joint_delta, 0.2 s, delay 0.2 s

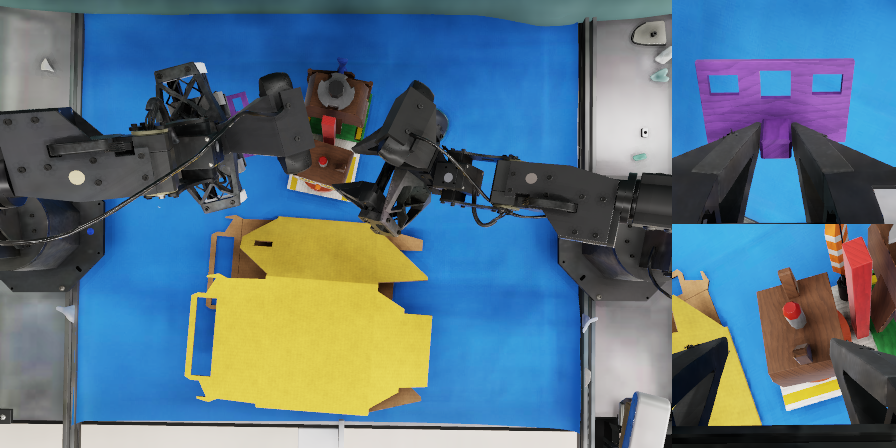R joints -11 -3 37 -2 7 23, 87 -29 155, 16 74 -66, 88 -41 -25, 57. L joints 9 -4 17 20 75 -10, 125 141 197, 34 1 -94, -91 -25 -33, 15. Camera 3 -3 722, 2 0 -100, 2 -100 0

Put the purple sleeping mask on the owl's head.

R485487670513174398507 L477556383442532327485
